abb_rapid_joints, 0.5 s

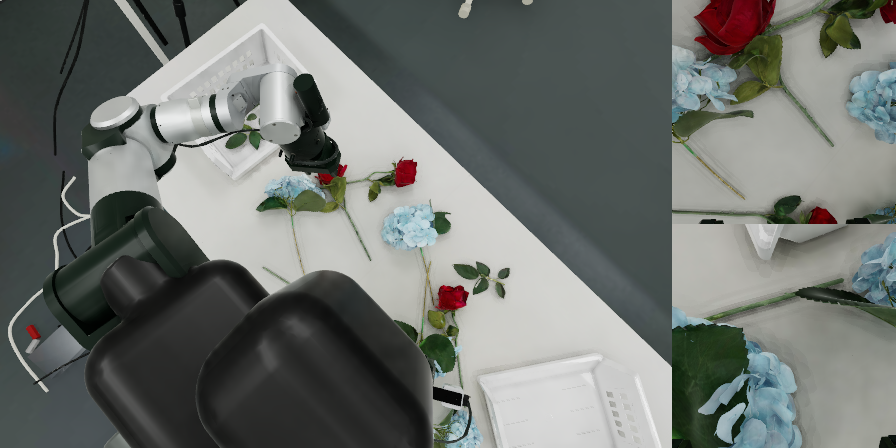R joints 6 -32 37 -129 24 94 9, 163 -274 123, 30 -43 -85, -82 -57 0, 82. L joints -29 62 -11 -116 73 87 17, 316 239 258, 6 -29 -96, 56 -78 27, 50. Camera 153 20 1056, 13 13 -98, 72 -69 0
T_ROB_R: MoveAbsJ [6.1,-31.7,36.5,-129.1,24.3,94.0,9.1], vmax, fine, tool0;
T_ROB_R: g_MoveTo 82.3;
T_ROB_L: MoveAbsJ [-29.3,61.6,-11.2,-115.8,72.9,86.5,16.7], vmax, fine, tool0;
T_ROB_L: g_MoveTo 50.0;

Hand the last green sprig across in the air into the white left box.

T_ROB_R: MoveAbsJ [2.2,-29.4,33.5,-126.5,22.5,93.0,3.4], vmax, fine, tool0;
T_ROB_R: g_MoveTo 82.8;
T_ROB_L: MoveAbsJ [-34.6,59.7,-12.1,-109.9,76.7,87.3,22.7], vmax, fine, tool0;
T_ROB_L: g_MoveTo 49.7;
